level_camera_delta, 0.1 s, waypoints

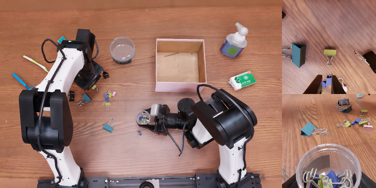R 5 878 210, -94 30 14, 15 1 99, 50. L -190 841 339, 0 100 -1, 60 1 80, 11. Camera 908, -1 94 33, 100 1 0

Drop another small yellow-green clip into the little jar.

R500500500500500500495 L501500499499499499501
